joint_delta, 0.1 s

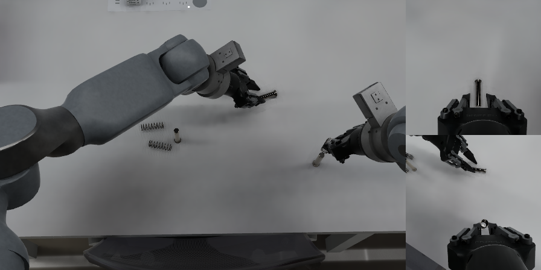R joints -121 -41 48 115 113 -20 12, 432 -253 124, 31 18 -93, 50 -86 0, 16. L joints 3 -77 63 -53 -52 27 27, 596 -138 24, 19 -59 -78, -95 -30 -1, 33. Camera 100 6 1011, 37 -1 -93, -2 -100 0

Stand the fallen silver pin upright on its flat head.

R500500500500500500500493 L501494504509502497501498
